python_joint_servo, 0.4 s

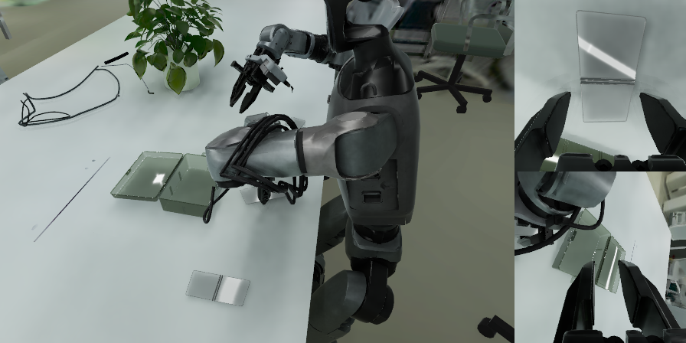R joints -26 -66 -1 -28 9 -9 64, 251 -89 197, 30 74 -60, 64 31 70, 21. L joints -90 20 -96 -15 3 46 -67, 187 -26 17, -2 0 -100, -51 86 1, 68. Camera 48 526 563, 19 -73 -65, -97 -25 0
right.servo_j([-0.458, -1.147, -0.016, -0.487, 0.165, -0.158, 1.125])
right.gripper.move(0.021)
left.servo_j([-1.566, 0.356, -1.682, -0.265, 0.044, 0.806, -1.171])
left.gripper.move(0.068)

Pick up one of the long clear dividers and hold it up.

right.gripper.move(0.020)
left.servo_j([-1.541, 0.344, -1.710, -0.240, 0.062, 0.795, -1.147])
